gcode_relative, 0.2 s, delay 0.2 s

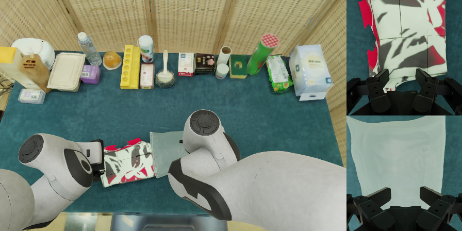R 398 -90 59, 0 -1 -100, -99 -13 0, 55. L 346 247 48, 4 -19 -98, -98 -18 -1, 48. Camera 231 -11 852, 36 -1 -93, 2 -100 1

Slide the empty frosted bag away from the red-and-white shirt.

T1 G91 G1 X6.0 Y-15.7 Z-0.1 A-0.1 B-0.2 C-1.1 S55.0
T2 G91 G1 X13.7 Y-3.2 Z-0.2 A0.0 B-0.1 C-1.0 S48.7
